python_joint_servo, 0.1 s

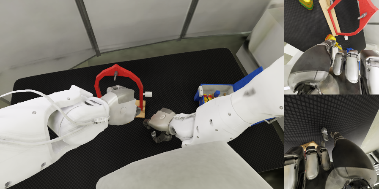R joints 119 -12 -70 113 -60 -35 -26, 372 -47 51, -2 16 -99, -97 -24 -2, 41, tips -47 -70 201, -43 -118 201, -20 -77 99, -1 -80 93, 17 -86 82. L joints 144 -37 -51 119 -128 -7 9, 413 51 266, 56 0 -83, 11 -99 7, 15, tips -42 85 194, -42 109 194, -21 76 101, -1 78 95, 16 83 83. Camera 176 45 780, 46 -11 -88, -23 -97 0
right.servo_j([2.076, -0.211, -1.220, 1.979, -1.046, -0.609, -0.462])
right.gripper.move(0.041)
right.move_thumb(-0.047, -0.070, 0.201)
right.move_index(-0.043, -0.118, 0.201)
right.move_middle(-0.020, -0.077, 0.099)
right.move_ring(-0.001, -0.080, 0.093)
right.move_little(0.017, -0.086, 0.082)
left.servo_j([2.506, -0.648, -0.898, 2.080, -2.226, -0.120, 0.149])
left.gripper.move(0.015)
left.move_thumb(-0.042, 0.085, 0.194)
left.move_index(-0.042, 0.109, 0.194)
left.move_middle(-0.021, 0.076, 0.101)
left.move_ring(-0.001, 0.078, 0.095)
left.move_little(0.016, 0.083, 0.083)

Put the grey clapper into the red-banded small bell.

right.servo_j([2.143, -0.231, -1.212, 2.022, -1.026, -0.579, -0.449])
right.gripper.move(0.044)
right.move_thumb(-0.047, -0.071, 0.201)
right.move_index(-0.042, -0.118, 0.201)
left.gripper.move(0.000)
